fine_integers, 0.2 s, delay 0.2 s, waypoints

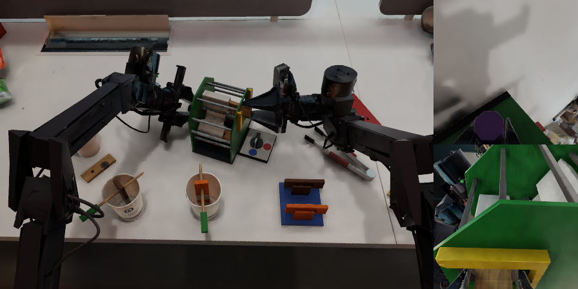R 507 -19 119, -1 100 -3, 3 -3 -100, 33. L 572 103 41, 39 -57 -72, 74 -27 61, 18. Camera 8 8 711, 57 5 -82, 4 -100 -4
50731,-1940,11947,-15993,-338,-158,3345,57239,10280,4120,20382,12243,519,1797

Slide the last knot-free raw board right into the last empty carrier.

49796,-3774,11947,-15941,-341,-131,3361,57265,10270,4136,20343,12302,442,576
